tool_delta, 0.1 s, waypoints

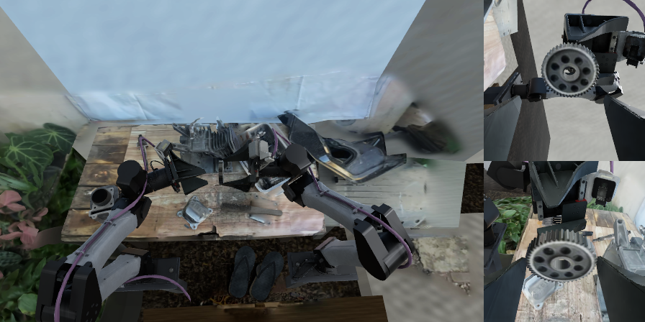R -46 655 348, -99 -10 -5, -3 -14 99, 72. L -118 672 340, 92 0 39, 4 -100 -9, 86. Camera 925, 0 86 51, 100 0 0

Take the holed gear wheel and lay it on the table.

R513497504502503497485 L500516513498502502501
